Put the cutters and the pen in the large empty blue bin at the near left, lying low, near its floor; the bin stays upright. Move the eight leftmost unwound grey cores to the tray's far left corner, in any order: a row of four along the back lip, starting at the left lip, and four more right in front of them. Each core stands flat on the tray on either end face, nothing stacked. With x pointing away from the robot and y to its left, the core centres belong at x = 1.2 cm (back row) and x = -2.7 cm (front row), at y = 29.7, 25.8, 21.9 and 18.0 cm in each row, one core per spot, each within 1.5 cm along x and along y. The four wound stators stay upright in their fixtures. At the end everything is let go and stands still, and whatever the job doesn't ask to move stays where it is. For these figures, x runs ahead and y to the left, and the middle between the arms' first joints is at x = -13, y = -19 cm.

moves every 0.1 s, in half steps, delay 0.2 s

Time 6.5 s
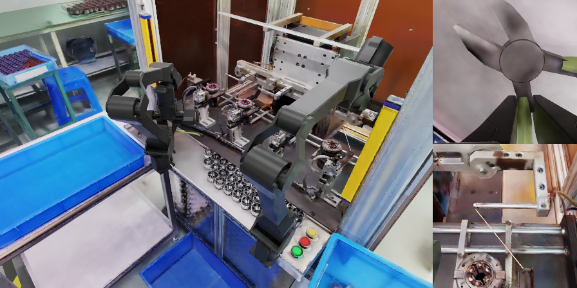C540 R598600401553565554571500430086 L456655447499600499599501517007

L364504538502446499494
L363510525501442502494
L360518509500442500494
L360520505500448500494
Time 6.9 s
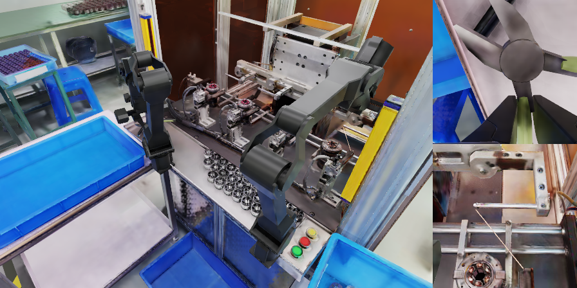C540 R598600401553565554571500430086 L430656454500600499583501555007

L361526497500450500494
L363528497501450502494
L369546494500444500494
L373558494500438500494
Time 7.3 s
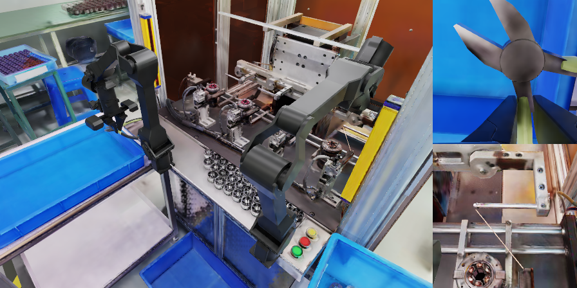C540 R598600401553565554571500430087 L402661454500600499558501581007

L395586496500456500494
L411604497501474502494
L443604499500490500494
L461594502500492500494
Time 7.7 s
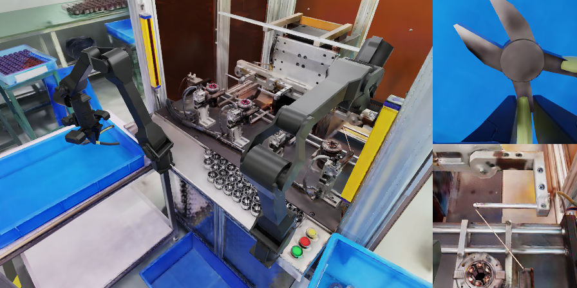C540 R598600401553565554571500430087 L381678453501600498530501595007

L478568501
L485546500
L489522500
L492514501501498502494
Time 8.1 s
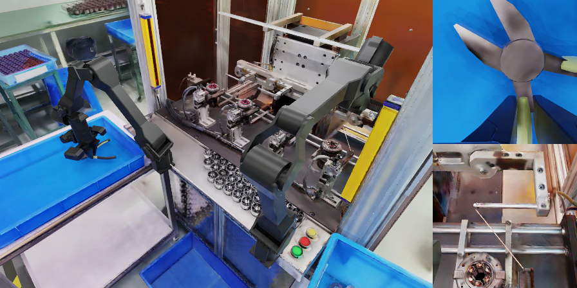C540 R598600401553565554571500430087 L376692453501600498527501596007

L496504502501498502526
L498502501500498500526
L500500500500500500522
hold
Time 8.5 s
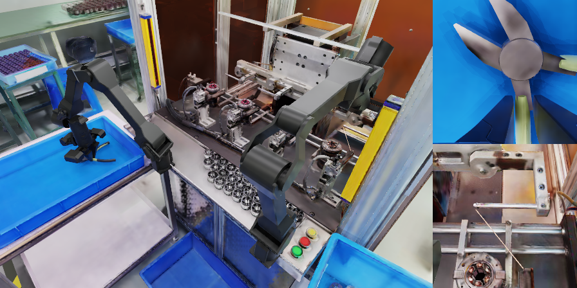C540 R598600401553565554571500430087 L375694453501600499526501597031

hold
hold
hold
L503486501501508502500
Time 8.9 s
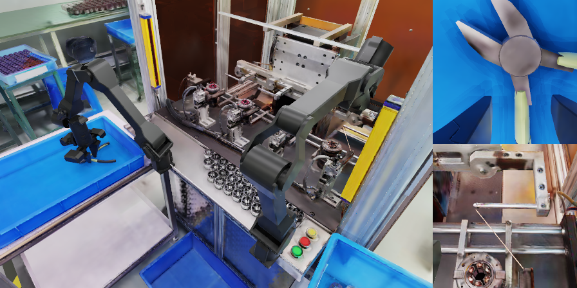C540 R598600401553565554571500430087 L375694453501600499526501597032

L503472501502514504500
L516436506505540511518
L530408509506562515518
L555392515509572516508
L572390519511570515500
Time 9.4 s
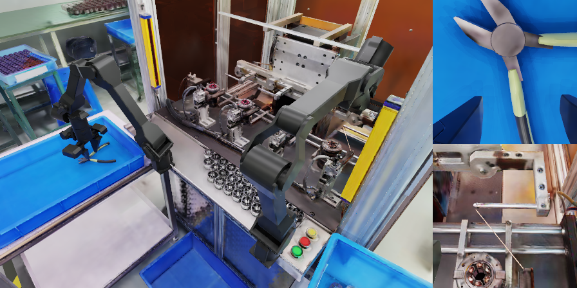C540 R598600401553565554571500430087 L377685453496600501543501590047

L589396524515566513500
L596400525516564511500
L605416535517568508500
L611428545517574508500
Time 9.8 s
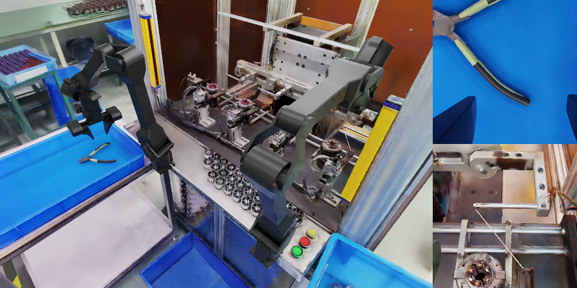C540 R598600401553565554571500430087 L394661458490598515583500555049

L614454561520578506500
L614474570521578504500
L597492567518566501500
L580500559515552500500
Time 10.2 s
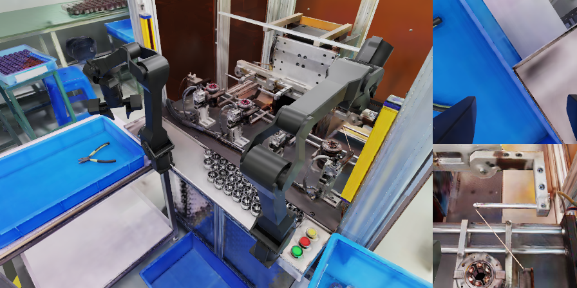C540 R598600401553565554571500430087 L413651468497595530599500513049

L553504540511532500500
L533502525506520499500
L513502510502510499500
L506500504
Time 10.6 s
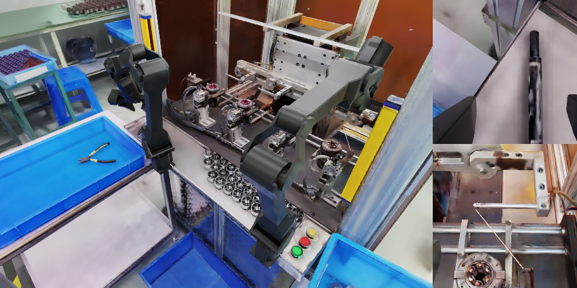C540 R598600401553565554571500430087 L428651479508592538598500480049

hold
hold
hold
hold
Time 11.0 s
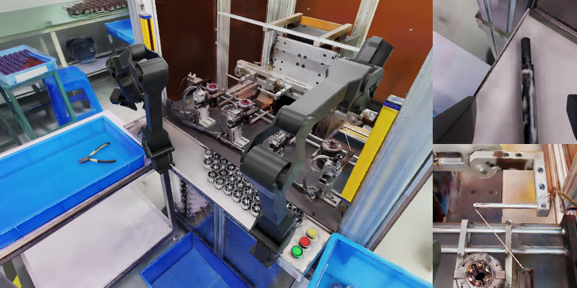C540 R598600401553565554571500430087 L429651479509592539597500478049

L503512488500496500483
L507524475500494500483
L509530472500494500494
L508526474500494500508
L504526485
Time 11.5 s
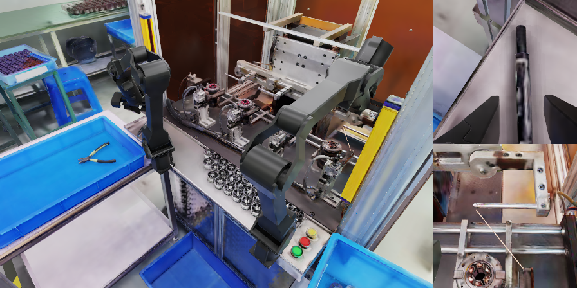C540 R598600401553565554571500430087 L430655476508592539598500480035

L502528495
L500528500
L500530500
L500524500
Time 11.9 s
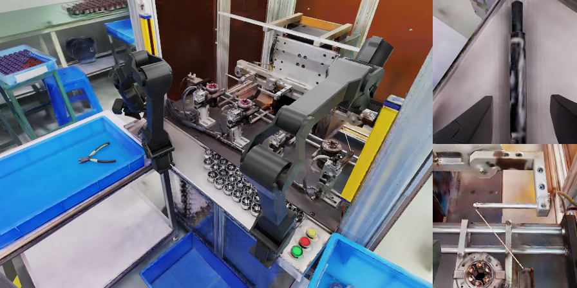C540 R598600401553565554571500430087 L430660474507592539598500482031

L500516500
L500506500
hold
hold
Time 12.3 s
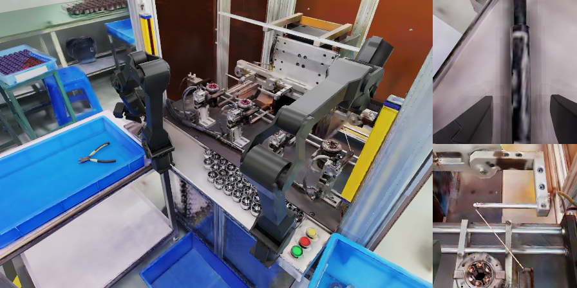C540 R598600401553565554571500430087 L430663474507592539598500482031

hold
L499504498
L499508498
L502508499
L502506499
L500506500
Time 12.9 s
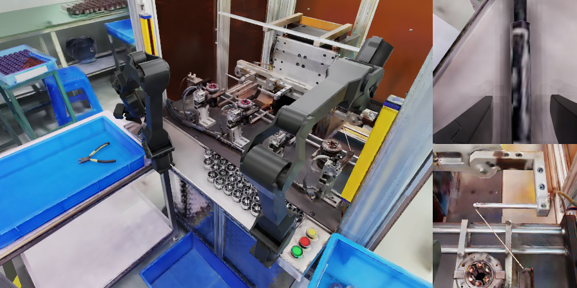C540 R598600401553565554571500430087 L430664474507592539598500482031

L500508500
L500508500
L500508500
L502510499
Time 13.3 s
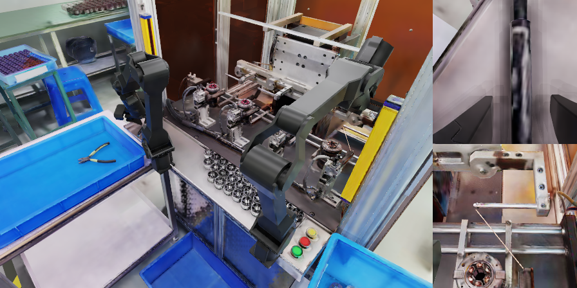C540 R598600401553565554571500430087 L430665474507592539598500482031

L500500500
L500500500
L502500499
L499498498
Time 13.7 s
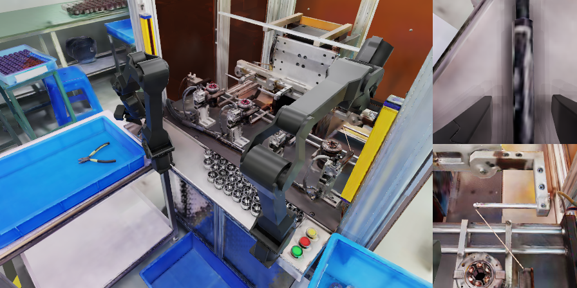C540 R598600401553565554571500430087 L430665474507592539598500482032

hold
L500498500500500500468
L500498500500500500468
L500498500500500500483
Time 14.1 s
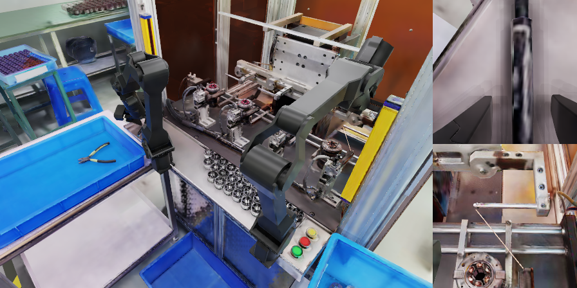C540 R598600401553565554571500430087 L430665474507592539598500482017

L500500500501500502492
L500498500501500502492
L502500499500500500492
hold
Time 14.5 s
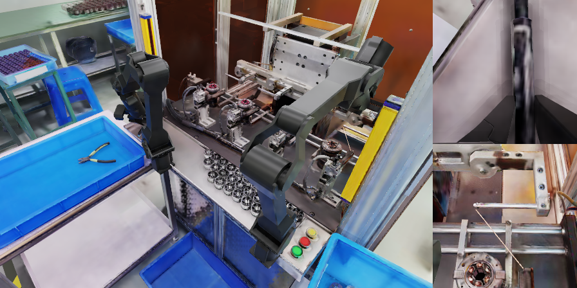C540 R598600401553565554571500430087 L430665474507592539598500482009

hold
hold
L499484498
L498468496
L480452480500486500492
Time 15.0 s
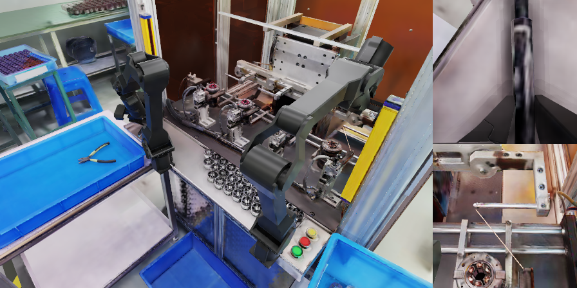C540 R598600401553565554571500430087 L430665474507592539598500482009

L463446466500470500492
L430462439500444500492
L403484418500424500492
L385508411499414498492
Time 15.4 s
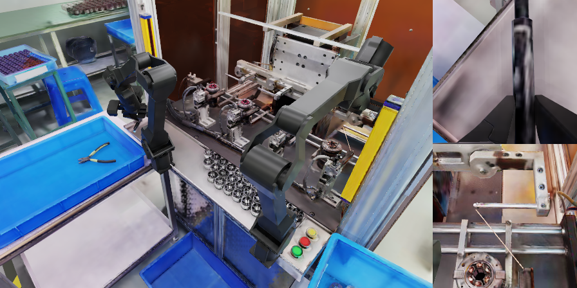C540 R598600401553565554571500430087 L423655467499592540600500502009

L382522416499412498492
L383534422500418500492
L382540425500426500492
L384554429502424499492
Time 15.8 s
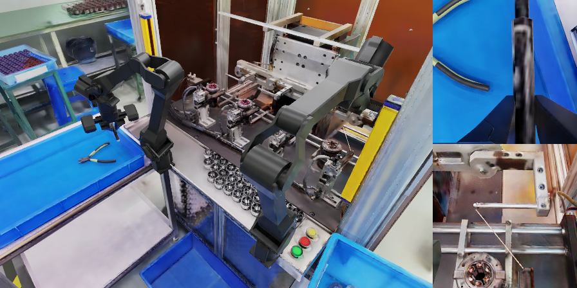C540 R598600401553565554571500430087 L400658450477592532581500559009

L385564432500420500492
L401584443500432500492
L413600451500446500492
L442604467500470500492
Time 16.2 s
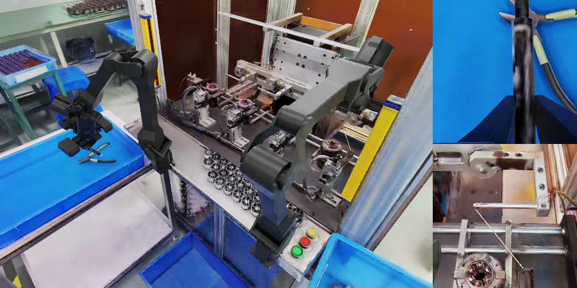C540 R598600401553565554571500430087 L380669438465592518546500589009

L461598480500484500492
L480576489499492498492
L489552494
L494528496
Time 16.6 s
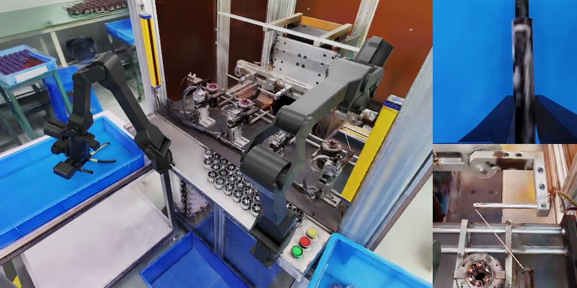C540 R598600401553565554571500430087 L369689432462592510527500596009

L497514497
L498506501500500500524
L498502501500500500524
L500500500500500500521
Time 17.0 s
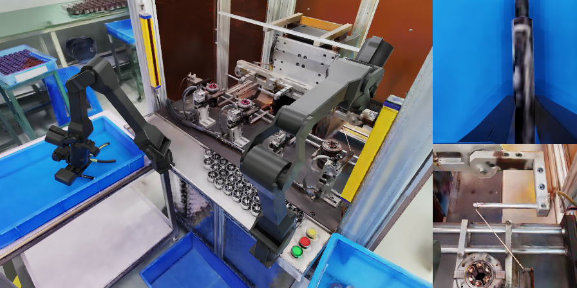C540 R598600401553565554571500430087 L368694431463592510526500597010

hold
hold
hold
hold
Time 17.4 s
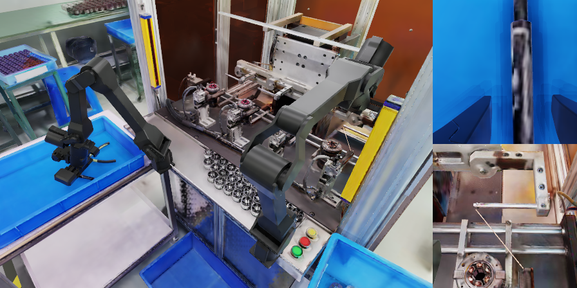C540 R598600401553565554571500430087 L368695431462592510526500597032

L502484499
L500468500
L498452501
L498444501
L503434503
L508428503499502503500
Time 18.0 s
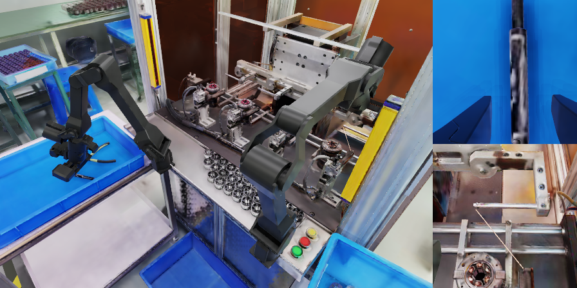C540 R598600401553565554571500430087 L368686431463592510526500597032

L534410513499516503512
L559394524500530500512
L594406535500544500505
L617426543500554500500
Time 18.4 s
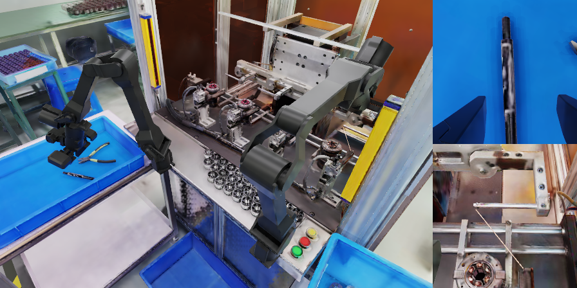C540 R598600401553565554571500430087 L374669433463592513535501594046

L634454546501562502500
L636468547503566501500
L642484545503568501500
L643490542503568503500
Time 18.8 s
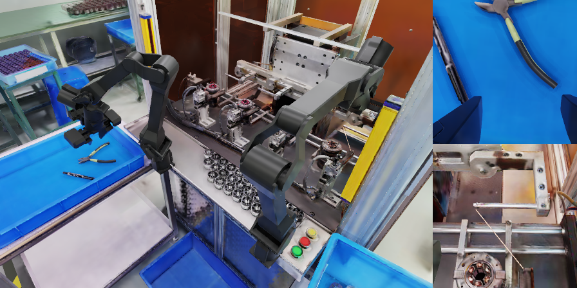C540 R598600401553565554571500430087 L399657442471591528569500572043

L645498537503570503500
L646500534505572502500
L649500526505576502500
L649500520504578500500
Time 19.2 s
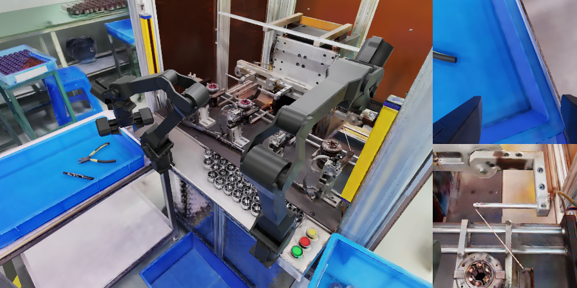C540 R598600401553565554571500430087 L428656451487590541595500530043

L647500507506582499500
L643498498506582499500
L641498482506586499500
L637500468505588498500
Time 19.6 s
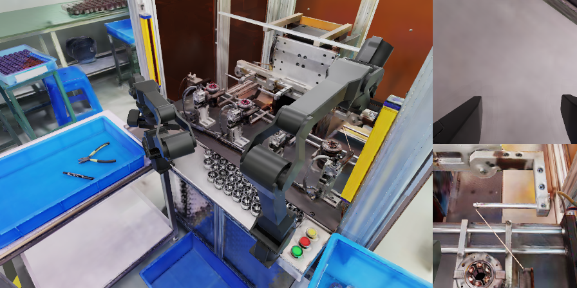C540 R598600401553565554571500430087 L457655453513588546596500473043

L627502440505592496500
L622500420505596496500
L597500397503594497500
L579500382501594497500
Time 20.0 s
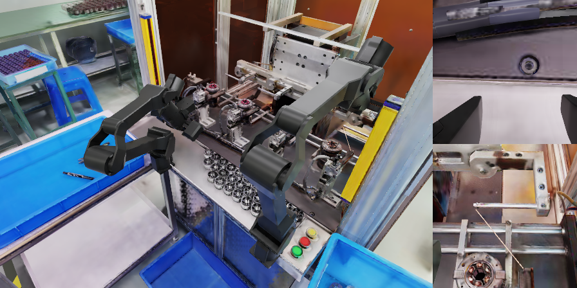C540 R598600401553565554571500430087 L483656443540586531561500421043

L550500389499576498500
L530500399499562498500
L512500433500536500500
L505500456500524500500
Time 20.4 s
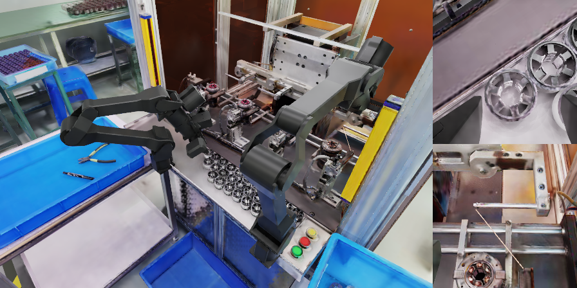C540 R598600401553565554571500430087 L495655422553585506510500401043

L502500484502508499500
L499500494
L500500500
hold
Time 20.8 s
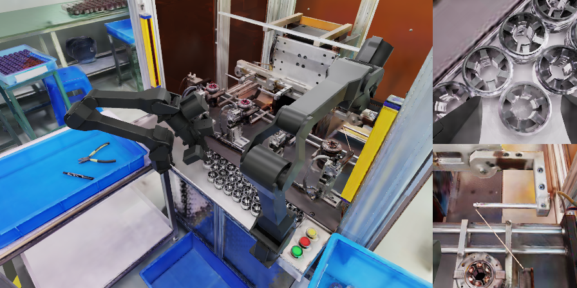C540 R598600401553565554571500430087 L496655416554584501500501400043

hold
hold
hold
L493502494
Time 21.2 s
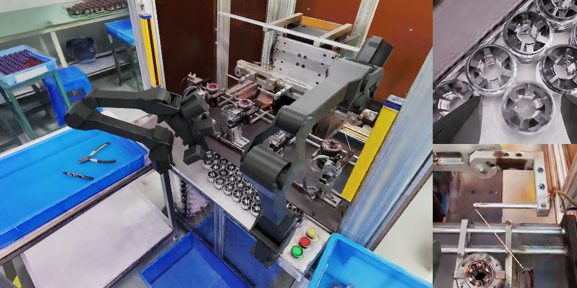C540 R598600401553565554571500430087 L496655416554584501501501400043

L487504490
L490514493
L496520500
L498526501
L500528500
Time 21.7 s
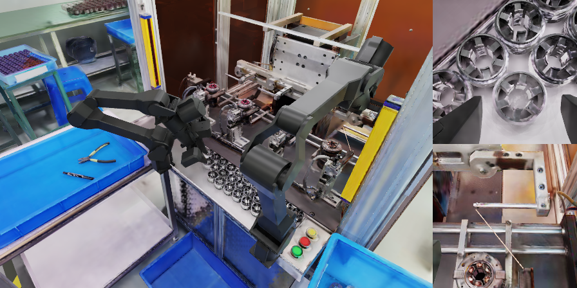C540 R598600401553565554571500430087 L495657415554584501501501400043

L500524500
L500518500
L502510499
L506508499
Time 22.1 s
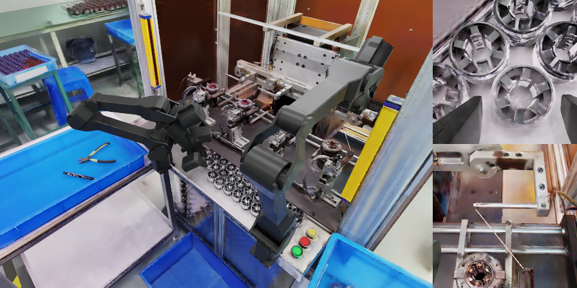C540 R598600401553565554571500430087 L495662415554584501500501400043

L505502502500502500460
L502502504498500501460
L498500501498500501469
L500500500500500500470
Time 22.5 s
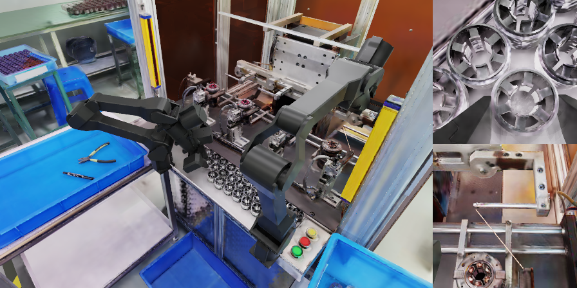C540 R598600401553565554571500430087 L496662415554584501500501400031

L500500500500500500470
L500502500500500500470
hold
hold
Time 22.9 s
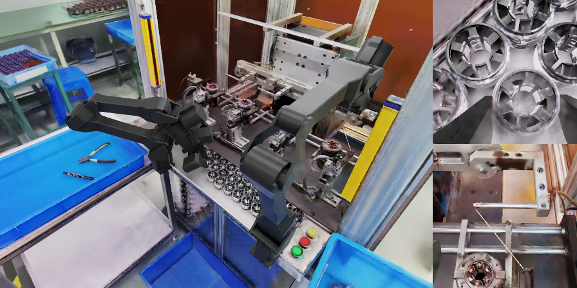C540 R598600401553565554571500430087 L495662415554584500500500400031

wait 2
L497486499
L496470500
L498454501
L503448501
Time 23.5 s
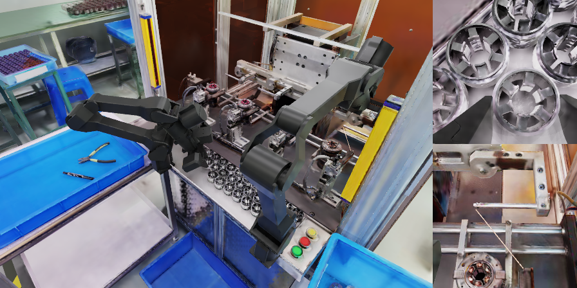C540 R598600401553565554571500430087 L495660415554584500499500400031

L504460524500488500490
L503476547500476500490
L487490589500454500490
L471494618502440499490
